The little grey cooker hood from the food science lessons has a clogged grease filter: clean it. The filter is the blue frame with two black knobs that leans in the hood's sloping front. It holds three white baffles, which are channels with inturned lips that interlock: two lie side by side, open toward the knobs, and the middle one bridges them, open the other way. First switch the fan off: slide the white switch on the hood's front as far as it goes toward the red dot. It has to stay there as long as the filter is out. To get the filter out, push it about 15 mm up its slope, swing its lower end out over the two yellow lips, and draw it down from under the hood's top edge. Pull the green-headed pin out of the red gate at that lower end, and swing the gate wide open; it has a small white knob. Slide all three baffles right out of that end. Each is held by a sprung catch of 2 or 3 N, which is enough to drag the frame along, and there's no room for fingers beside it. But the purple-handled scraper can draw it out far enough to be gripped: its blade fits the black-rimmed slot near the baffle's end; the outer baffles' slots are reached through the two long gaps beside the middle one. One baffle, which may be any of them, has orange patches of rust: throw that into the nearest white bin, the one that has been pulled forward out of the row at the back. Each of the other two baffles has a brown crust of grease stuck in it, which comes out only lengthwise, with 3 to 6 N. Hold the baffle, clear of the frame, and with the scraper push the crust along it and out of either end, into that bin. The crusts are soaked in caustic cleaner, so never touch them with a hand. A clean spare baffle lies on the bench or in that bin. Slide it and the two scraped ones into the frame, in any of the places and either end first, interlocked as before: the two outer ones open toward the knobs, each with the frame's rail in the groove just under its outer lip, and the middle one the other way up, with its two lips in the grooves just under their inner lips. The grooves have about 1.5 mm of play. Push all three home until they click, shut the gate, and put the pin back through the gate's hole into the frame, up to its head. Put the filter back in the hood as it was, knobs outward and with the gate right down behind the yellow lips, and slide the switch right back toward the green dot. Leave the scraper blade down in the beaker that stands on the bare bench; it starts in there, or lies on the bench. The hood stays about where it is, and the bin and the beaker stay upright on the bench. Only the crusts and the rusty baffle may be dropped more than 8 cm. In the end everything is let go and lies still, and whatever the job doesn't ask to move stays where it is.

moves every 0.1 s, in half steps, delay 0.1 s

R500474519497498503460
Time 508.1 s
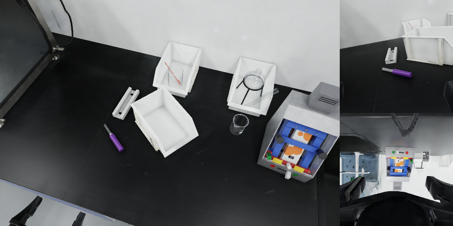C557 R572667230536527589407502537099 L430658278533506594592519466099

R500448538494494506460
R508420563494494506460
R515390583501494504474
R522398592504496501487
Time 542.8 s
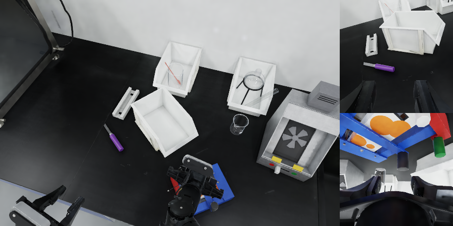C557 R528671308536563569410504543048 L441647284544538582582520447034

R588452486484504489500 L556470528479518513500
R584452487482502491500 L558472529478518511500
R580450486482498491500 L560476528479518513500
R577450483481496494500 L566480527480518511500
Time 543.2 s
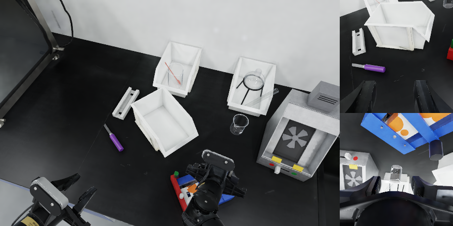C557 R540665305541567562411513545048 L448644289546550573576520438034

R575450479481494494500 L568482526480518511500
R549464488488494496500 L545484515487512506500
R546466485489492497500 L549488513485514507500
R549464482487488498500 L559492514482516510500
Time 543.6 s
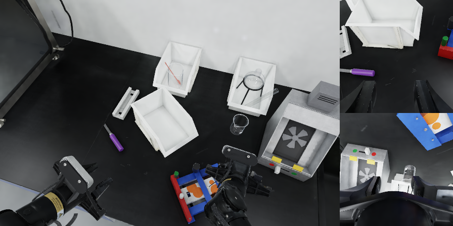C557 R552659302543572555412521543048 L457645294547562563569518430034

R554458478485486499500 L566490516482518510500
R545472477484482501500 L573498516480518511500
R530490477480478503500 L576502513480520511500
R517502482480476504500 L573502510482518510500
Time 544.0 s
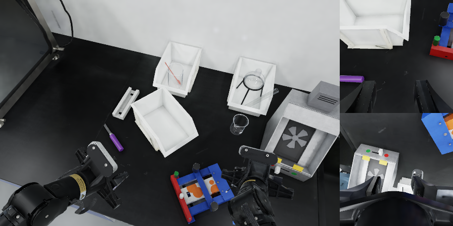C557 R562654296541578548410526534048 L470648300546573550560515422034

R506512485482476504500 L571508504482518510500
R498516488485474505500 L570514502480518511500
R494520489485474507500 L570520502481518513500
R494520494487480506500 L551506494485514507500
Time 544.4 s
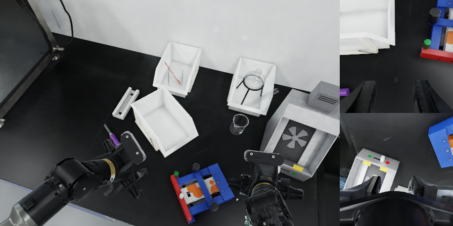C557 R563655292535583543407528522048 L480654304543581539553512416034

R489526493488480508500 L549506488485514507500
R487530492486476509500 L554508486485516507500
R484536491484474509500 L563514485484518509500
R482538489485472511500 L563520481482520510500
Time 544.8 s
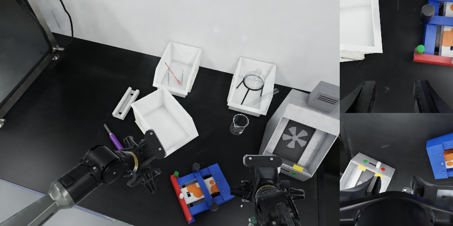C557 R563658289529588538404528510048 L489662307539587528546508412034

R479540488485472513500 L561518475482520510500
R477542489485472513500 L556514473482520510500
R471544489485468518500 L535492472487514504500
R467548484484464520500 L514468472494508500500
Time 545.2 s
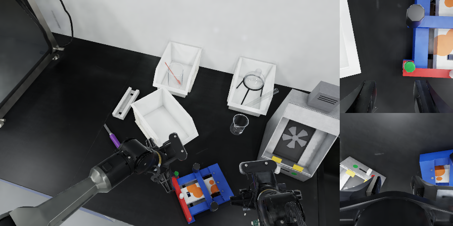C557 R561664285519593531403523491048 L500675307533593515537502407034

R462552481482460523500 L501450472498504494500
R460554482483458525500 L497442473498504494500
R456552483486458528500 L497442473500502494500
R456550483489460529500 L497442473500502494500
